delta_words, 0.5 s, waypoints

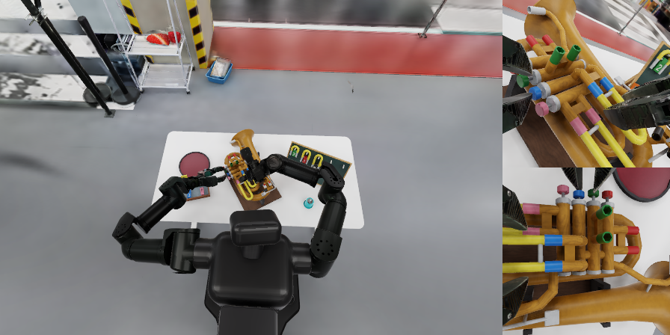R -21 1267 615, -18 93 33, 89 0 46, 59. L -154 1282 647, 63 58 52, 12 59 -80, 24. Camera 1415, -1 88 47, 100 1 0

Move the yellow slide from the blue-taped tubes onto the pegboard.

R right 1 down 1 tipright 1 close 11 L right 3 down 6 near 2 tipaway 0 close 1
